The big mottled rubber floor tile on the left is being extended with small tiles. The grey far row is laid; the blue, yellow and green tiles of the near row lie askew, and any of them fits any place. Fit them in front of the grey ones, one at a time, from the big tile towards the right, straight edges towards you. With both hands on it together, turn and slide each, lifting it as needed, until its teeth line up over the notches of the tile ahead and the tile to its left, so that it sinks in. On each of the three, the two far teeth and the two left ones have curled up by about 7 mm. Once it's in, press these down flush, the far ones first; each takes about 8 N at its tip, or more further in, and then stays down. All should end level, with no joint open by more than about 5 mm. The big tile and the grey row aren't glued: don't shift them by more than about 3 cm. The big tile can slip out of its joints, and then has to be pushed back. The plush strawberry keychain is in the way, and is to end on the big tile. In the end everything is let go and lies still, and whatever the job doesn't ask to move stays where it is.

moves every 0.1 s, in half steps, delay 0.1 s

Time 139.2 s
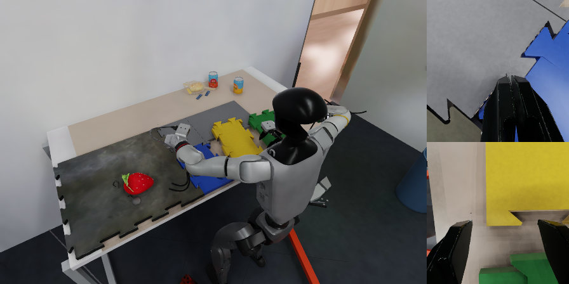C543 R558691451443581484461491592059e622639439 L470695451522575562595499468002e487649386

L495560466483500499500
L502572455476496498500
L504566456474496498500
L505558458476498498500
L500510481489500499500
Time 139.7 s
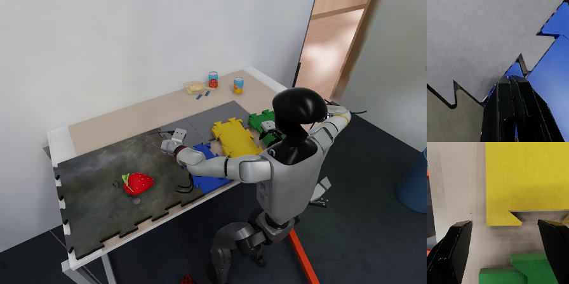C543 R558691451443581484461491592059e622639439 L468699449522575562595499468003e488650387

L499468503501504502500
L492442482
L483422462
L490446465
L508482487
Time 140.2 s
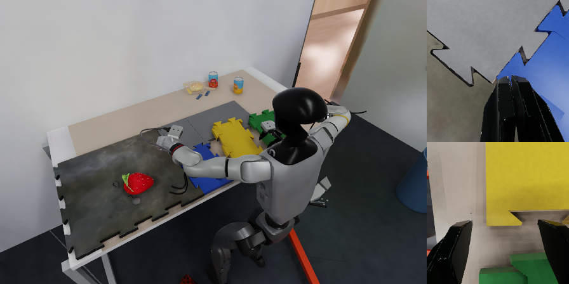C543 R558691451443581484461491592059e622639439 L465689444520576561595501468003e485646382

L510504499
L503504497
L501504497
L501504496
L497502497
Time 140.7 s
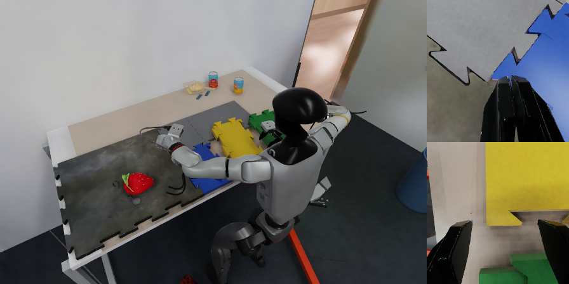C543 R558691451443581484461491592059e622639439 L466688444522576561594499467003e485645381

L499502496
hold
hold
hold
hold
L506502481489514506540
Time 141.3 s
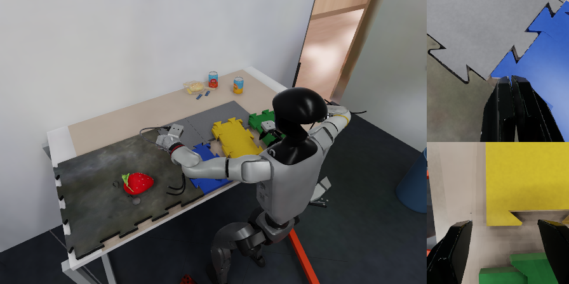C543 R558691451443581484461491592059e622639439 L466688443522576561594499467003e485644380

L512504462479530512540
L519504443467546520540
L520506434461554522540
L522508429459558522536
L522508427459558522520
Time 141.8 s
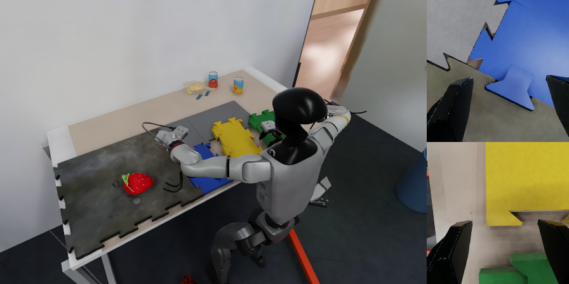C543 R558691451443581484461491592059e622639439 L469688434528588539583499444071e484641379

L521512425459558522506
L521516425459558522500
L519532437466546518500
L514540449475534515500
L509538471487518506500
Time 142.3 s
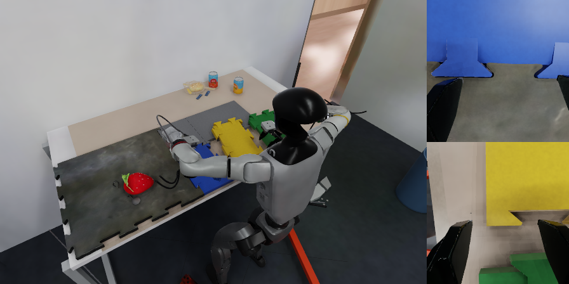C543 R558691451443581484461491592059e622639439 L474692419524597504556489418083e484638377

L502532487495508504500
L502530493496504501500
L504536488494502500500e501504510
L506536481489500498500e501502510
L511544469484498495500
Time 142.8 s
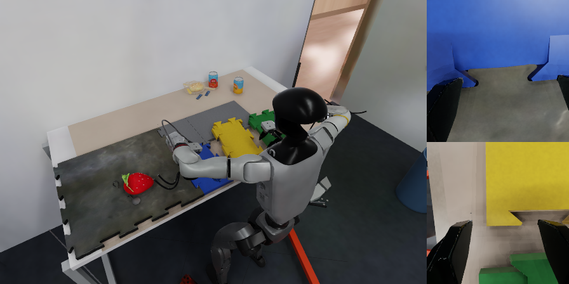C543 R558691451443581484461491592059e622639439 L475698416521598499551488415083e484639376

L511538471484500495500
L513530477485502494500
L509532484504502507500
L505532490523502518500
L508530491520502514500
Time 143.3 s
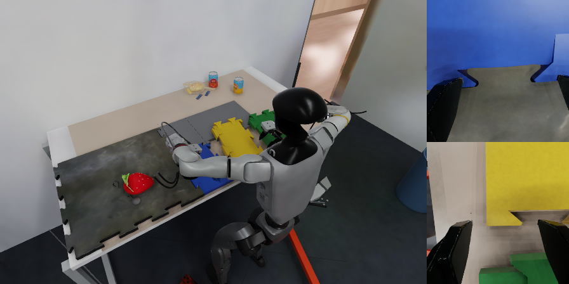C543 R558691451443581484461491592059e622639439 L475699416519598503552492415083e484638375

L510526492506502504500
L506502500
L502482506497502497500
L499444503
L487408498
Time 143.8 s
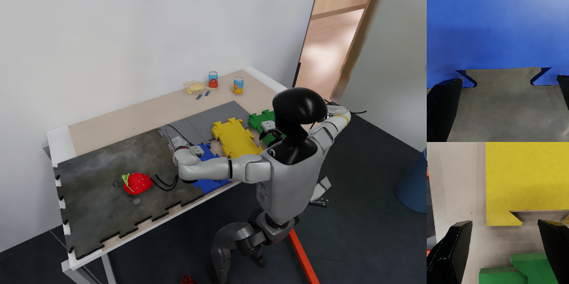C543 R558691451443581484461491592059e622639439 L475698416515599508551499414083e483637371

L490428497
L499470498
L503496501
L501498504
L499498504
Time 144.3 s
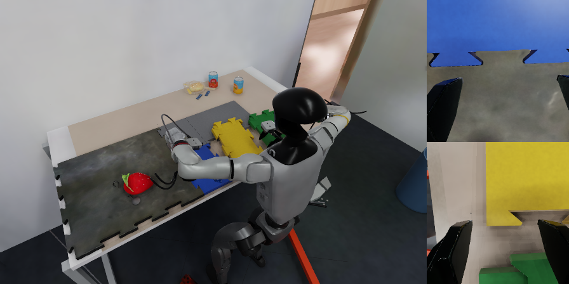C543 R558691451443581484461491592059e622639439 L474688415515599508551499414083e484633369

L499498504
hold
hold
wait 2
L525492519505502496500
L553484537509506490500
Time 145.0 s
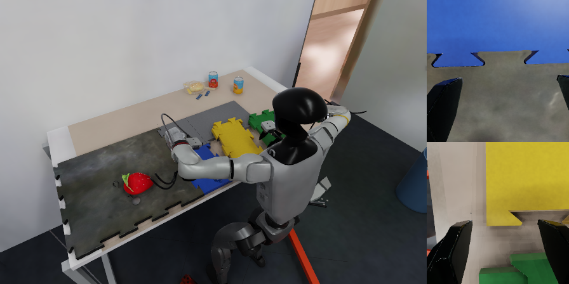C543 R558691451443581484461491592059e622639439 L474688416515598508552499414083e484633370

L590486560514508485500
L610492575516510480500
L621496582518510479500
L621494583518510479500
L619500582518510479500
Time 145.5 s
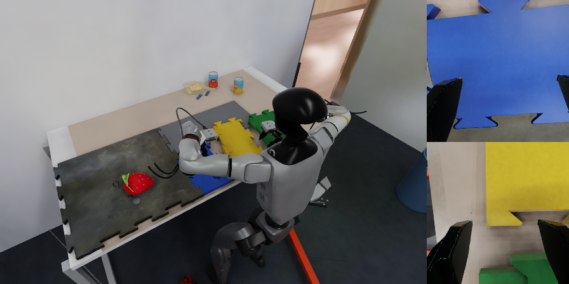C543 R558691451443581484461491592059e622639439 L494686430528594517545502411083e484635377

L617504583518510479500
L590514567516506484500
L568522551513504487500
L530516526508500493500
L513506513
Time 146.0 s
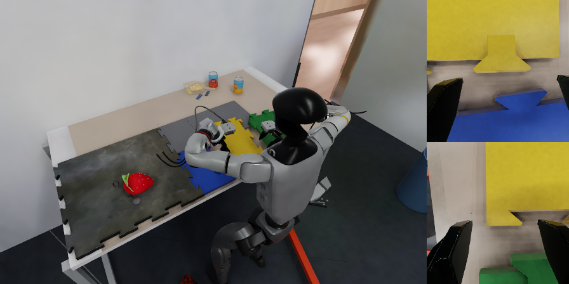C543 R558691451443581484461491592059e622639439 L516690444542588524539506408083e487641389

L501496504
L501496504
L501496502
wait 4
L470498510494476494500
L439498519485454488500
L407504525479430482500
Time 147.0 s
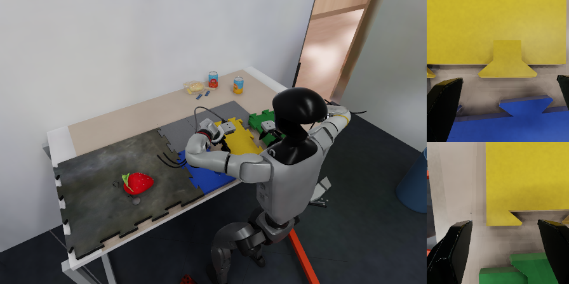C543 R558691451443581484461491592059e622639439 L514690446542587527546505411083e488642390

L395510527475422477500
L413526523478432480500
L428544518482446483500
L458540508491470492500
L479532501495486497500
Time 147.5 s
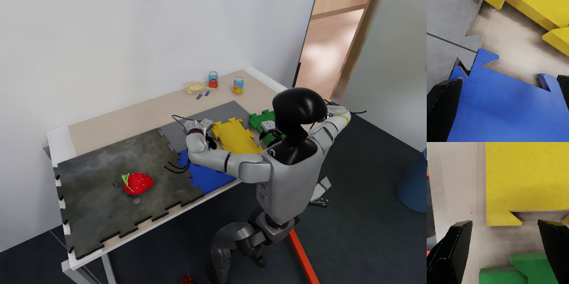C543 R558691451443581484461491592059e622639439 L496694452539586534581486443083e490644394

L493526492496496499500
L500528487492498501500
L502544470482498498500
L505562452473494496500
L505560454474496498500
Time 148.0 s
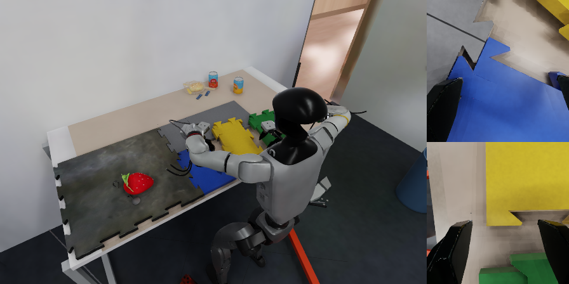C543 R558691451443581484461491592059e622639439 L494697452539585535583484446083e490646395

L505554458477496499500
L505554458477496499500
L505554458476496498500
L502512482490500501500
L500472506503504503500
L531452498510528509500
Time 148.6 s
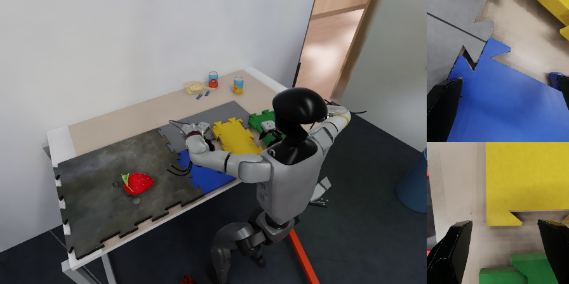C543 R558691451443581484461491592059e622639439 L494697452539586534583484447083e490646394

L558436491518550517500
L592456479522572522500
L609484473524582526500
L595504474518572523500
L573508477515558520500
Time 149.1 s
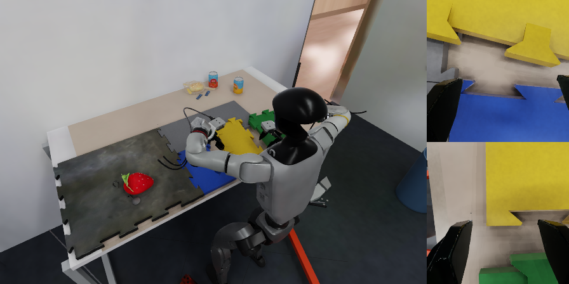C543 R558691451443581484461491592059e622639439 L511689448542586529552503415083e488641390

L538508487508532512500e501510502
L517504494504514507500e500510500
L504502499
hold
hold
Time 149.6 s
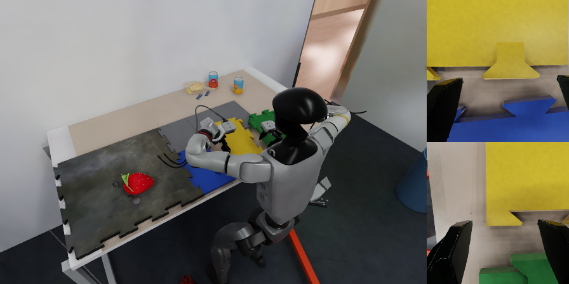C543 R558691451443581484461491592059e622639439 L516689447542587527540509409083e488642390

L501504497
hold
hold
hold
hold
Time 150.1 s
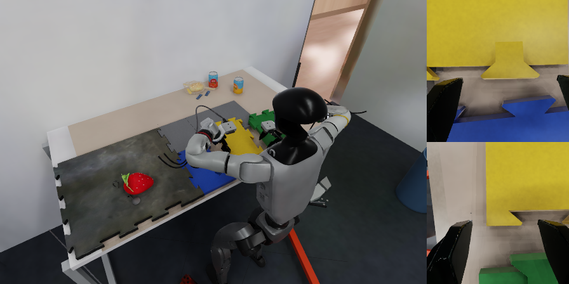C543 R558691451443581484461491592059e622640439 L516689446541587527540509409083e488643390

R495520504503498501500 L503520503
R490540508 L506540504501502502500
R492550507 L504548505
R500548506 L496548501
R503534503 L496536499
R501524504 L496524499
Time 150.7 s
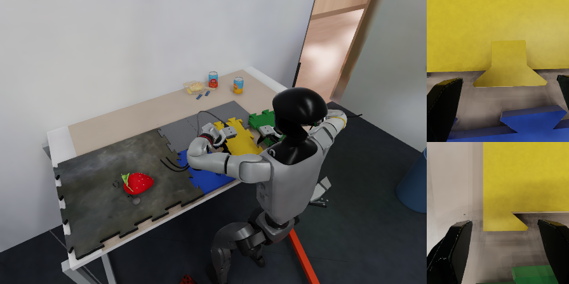C543 R556699451443580484461490591059e621644440 L517697447541587526539509408083e488646391

R501512502 L498512501
R500508500 L498508501
R500504500501498502460 L499504498500500500460
R500502500501498502460 L497504499500500500460
R500502500501500502460 L499504498500500500460
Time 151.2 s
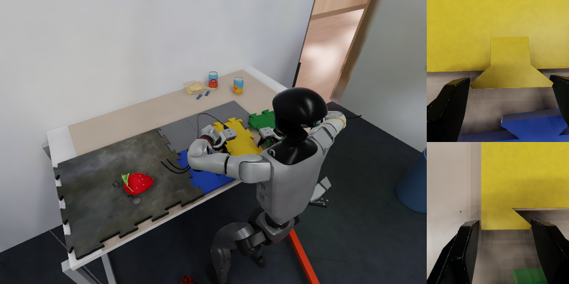C543 R557701452442580484460490591044e620646440 L517699447541587527539510408068e489648391

R500502500502500499460 L499502498500500500460
R499502498500500500460 L499502498500500500460
R499502498500500500460 L499502498498500501460
R502486493497498497490 L501492491495500497490
R504472488493498492490 L503480484491498492490
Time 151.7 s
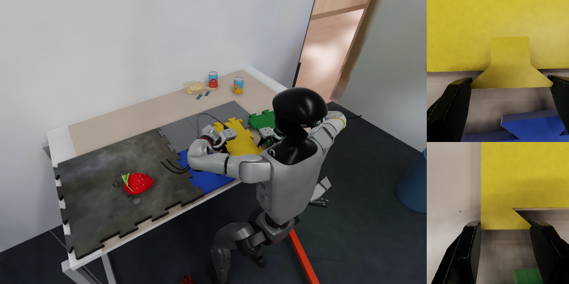C543 R557701452442580484460490591041e620645440 L517699447541587527539510408065e489647391

R508462474490494491490 L507474466489494491490
R510462467492490494490 L510470454491490492490
R510472461497488499490 L512476443496488495490
R511482458502486499490 L515482438501486497490
R512488456503486501490 L515488434503486501490
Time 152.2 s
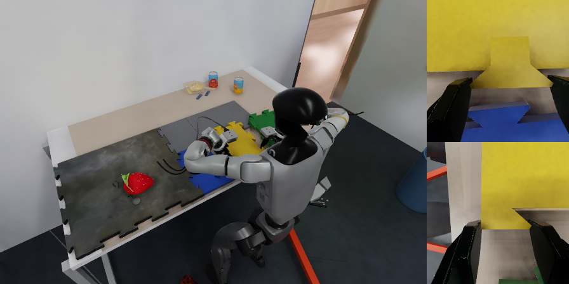C543 R559696444448582475455498589041e622642439 L519696437545586523544501410065e486645385

R512492456504486501490 L518488435503486501490
R510494467505490503490 L514490449503488503490
R507496477504492501490 L511492463503490501490
R501496491504496501490 L505492484
L501492496
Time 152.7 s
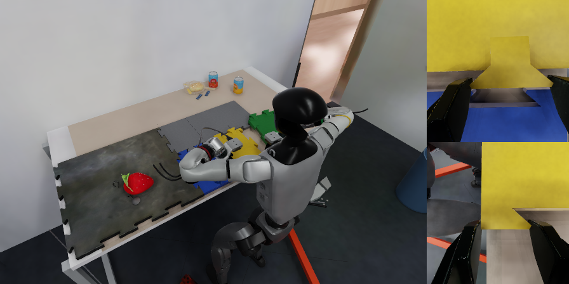C543 R561695435450582470447499585041e624639437 L522696425542587527552501415065e484643375

R498498507 L499492504
R498498507 L498492507
R498496507 L498494507
R498498507 L498494507
R499498504 L497494505
L499496503
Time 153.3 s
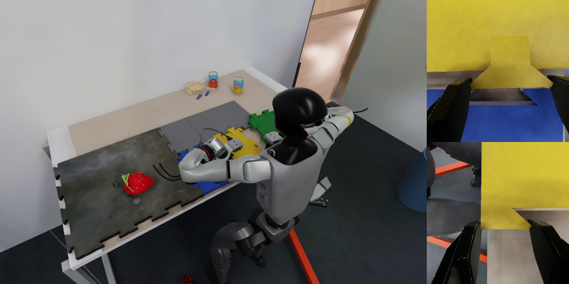C543 R561695435451582471447498584041e624639437 L522695424542587528553502415066e484643374

L499496503
hold
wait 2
R485504494496502501490 L484504497496502501490
R473510488494502502490 L470508493494504502490
R473514490494502500490 L474514492494504500490
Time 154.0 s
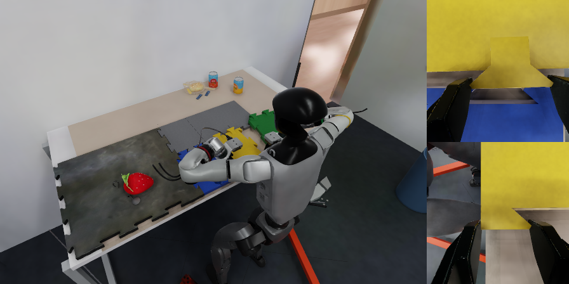C543 R560696435450582472447497585041e623639437 L521695425542587527552502415066e484643374

R485514492 L485518494
R492514496 L492518496
R489512499 L491516499
R490512501 L492516503
R491512505498500501490 L495514504
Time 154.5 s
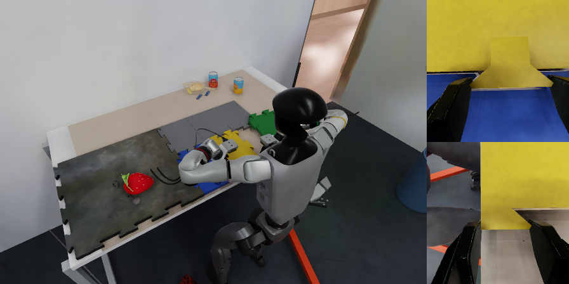C543 R556698434450581470448499585041e621644439 L518697424542587525552500414065e483643373

R497514503497500503490 L499514503497502503490
R498516501495500504490 L502514499496502506490
R499512498 L501512497495502504490
R497506499 L497510499
R499498498499498503519 L499504498499500503519
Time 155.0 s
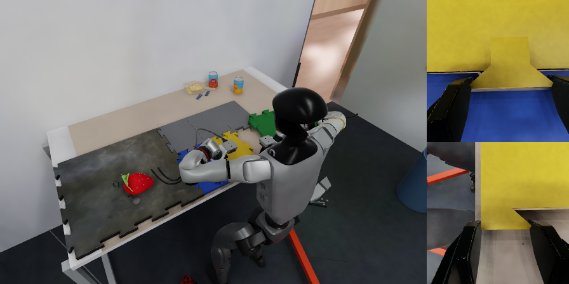C543 R556701435449580469448500586041e620646440 L517699425541588524551499414065e484643374

R499494498498498501519 L501500496499500503519
R499472496498498501517 L501476496499500503517
R501454491 L504456492
R484440503492506501500 L500458494
R467440520489512504500 L498472494494502496500
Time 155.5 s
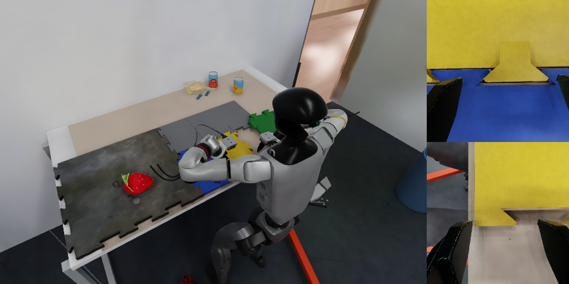C543 R555695437447580473449495586059e620644440 L516693426539588526552503415083e483641374

R436464555486526509460 L487484504494500496500
R417486585486536513460 L475486513496500495500
R407502605486544515460 L467488520
R406504614488546515479 L463490521499500496500
R405504617488546515493 L463492521
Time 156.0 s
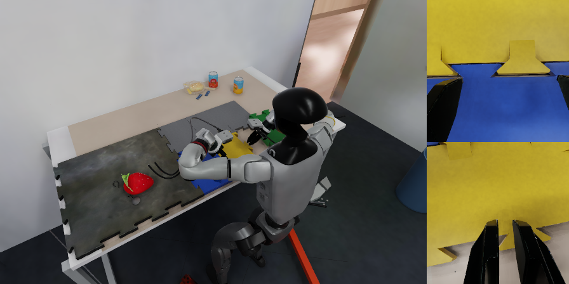C543 R538689453434573481469496595008e610648446 L512688429542587525552500415083e483638374

R405504617488546515500 L462496519499500496500
R424504600491538511500 L470498517
R440502579493530511500 L474502511
R471500546496516506500 L489504504
R485496518497506503500 L496508499
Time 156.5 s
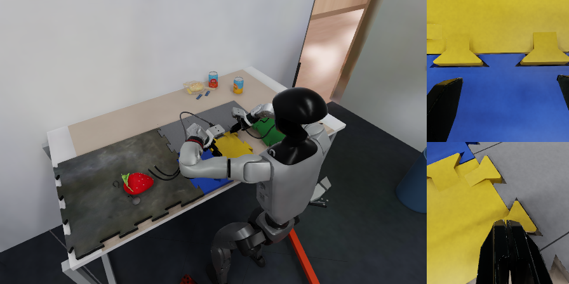C543 R521691474424565498497499600002e592653449 L505685433543586527553500415083e484638376

R496494499 L501508496
R491492492 L503508495
R492492490 L503508495
R492492490499494503500 L503510495
R492494490 L501508496
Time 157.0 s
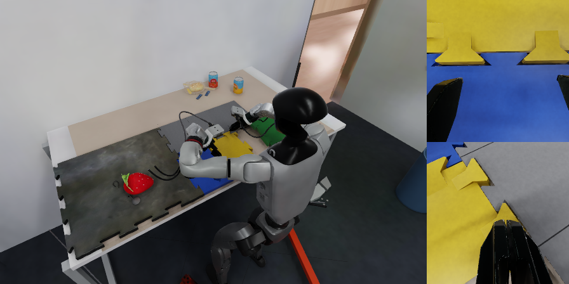C543 R520691476424565500500499600002e590653449 L504685434543586527552500415083e484639376

R494496494 L501504497
R497498497 L501504497
hold
hold
hold
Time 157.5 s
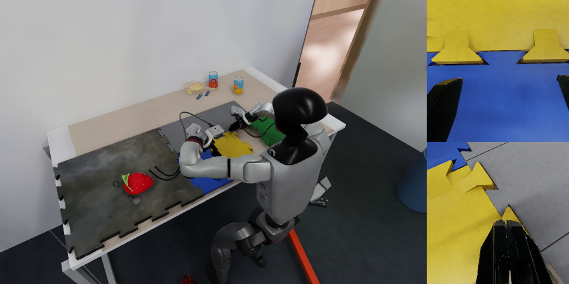C543 R519690475423564499498500600002e589653449 L504686433543587525552499415083e484639376

hold
R461512486
R423522473
R400532466501502497500
R404538473505504496500
R450544490504504494500
R491550503502504493500
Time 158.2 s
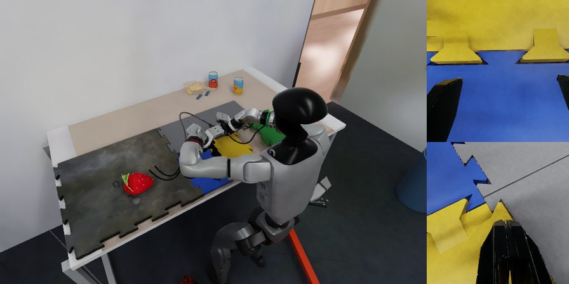C543 R501694467423563497496500600002e575655445 L504686433543587525552499415083e484639376

R537570509496508482500
R557594493490510470500
R556588491487510468500
R552580493488508470500
R536548494493504479500
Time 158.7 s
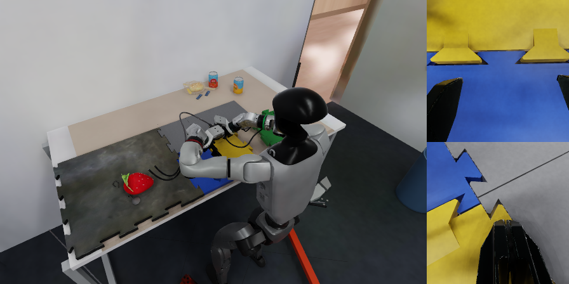C543 R500698468423563499498499600002e572656444 L504686433543587525552499415083e484639376

R522520497496502487500
R510496499500500494500
R494474502503500503500
R527470523
R558468540502498506500
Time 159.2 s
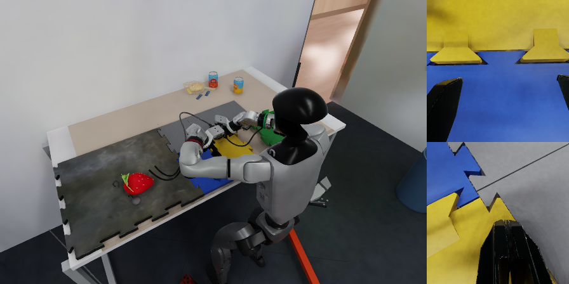C543 R502697469425566500498498600002e573655445 L504686433543587525552499415083e484639376

R587488551
R586508543
R555526524496496501500
R529536509497498497500
R533566493490504484500
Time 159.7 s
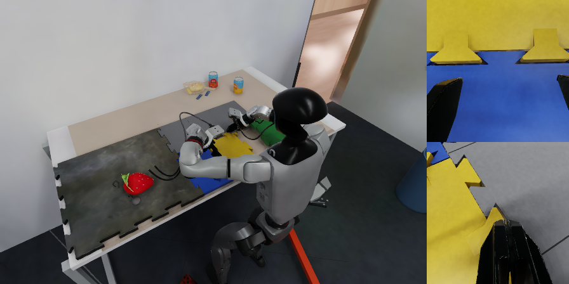C543 R517696479423564500498498600002e584655448 L504686433543587525552499415083e484639376

R554594484484508472500
R553588482484508472500
R549578483487508473500
R521520493494502487500
R496468501503498501500
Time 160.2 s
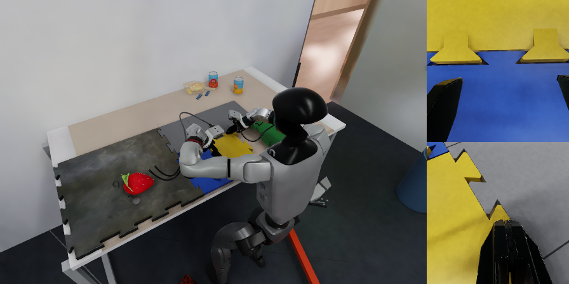C543 R517698479423564499498498600002e584656448 L504686433543587525552499415083e484639376

R523446501
R545428502
R534446495e552492504
R509480484e518506498
R499498492
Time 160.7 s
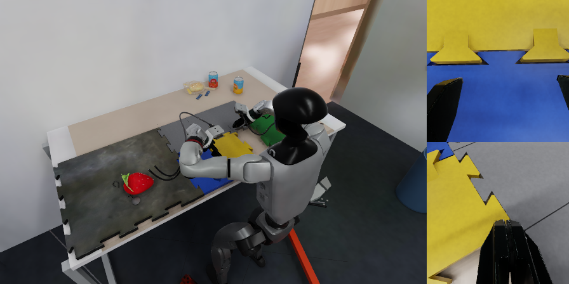C543 R524689479424565500497498600002e592652449 L504686433543587525552499415083e484639376

R503496501
hold
hold
hold
hold
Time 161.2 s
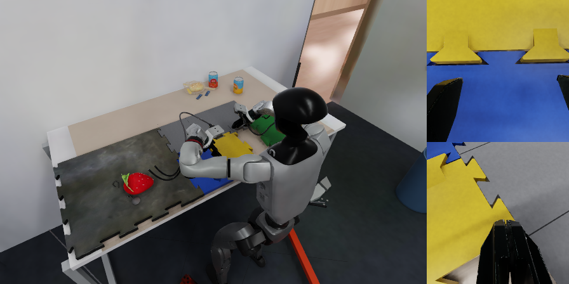C543 R524689479423564499497498600002e593653449 L504686433543587525552499415083e484639377

hold
hold
R544492498502496493540 L519534519489500493500
R588482491506490485540 L539568535478502486500
R616472486506484481540 L527566529482500489500
R609470473504478482525 L499544511491496499500
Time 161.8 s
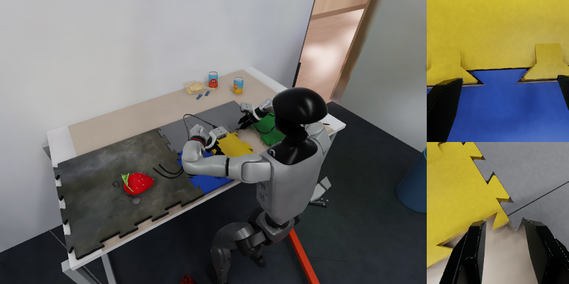C543 R535687480428569500496495600040e600651448 L510693437549585518550490414083e485643383

R610476475504480482513 L487530494495496504500
R613482479506480481500 L496532489492498503500
R614492480506480481500 L495542474485494501500
R616500482506480481500 L495554460477492499500
R617510484508480480500 L495546461477492501500
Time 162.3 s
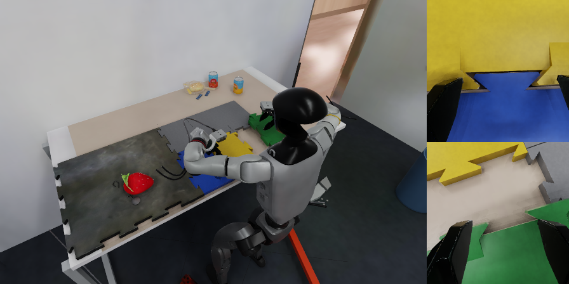C543 R562684476441580494481493598059e617641443 L509698438549585518551489415083e486646385

R618516487509480482500 L497536465479494501500
R616520488509480482500 L493536473498496513500
R620520493509482482500 L487536481518496523500
R622522492510482480500 L487534481516496522500
R626526491508484480500 L489528485504496513500
